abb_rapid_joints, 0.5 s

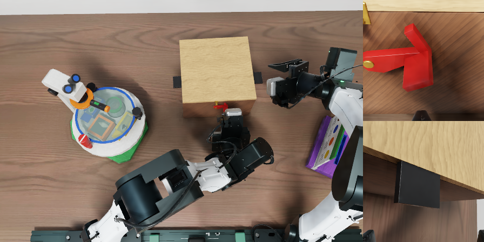R joints -12 106 66 -15 -49 -109, 440 -217 132, 52 65 -55, 67 7 73, 60. L joints -64 124 63 14 -56 -42, 335 -89 66, 91 4 -41, 5 -100 1, 0. Camera 19 23 914, 35 2 -94, 0 -100 -2
T_ROB_R: MoveAbsJ [-11.5,106.2,65.7,-15.4,-49.0,-109.2], vmax, fine, tool0;
T_ROB_R: g_MoveTo 59.7;
T_ROB_L: MoveAbsJ [-63.5,124.3,63.2,13.9,-55.5,-41.9], vmax, fine, tool0;
T_ROB_L: g_MoveTo 0.0;

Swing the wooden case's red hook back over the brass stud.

T_ROB_R: g_MoveTo 59.9;
T_ROB_L: MoveAbsJ [-61.2,117.8,63.3,8.9,-54.1,-38.3], vmax, fine, tool0;
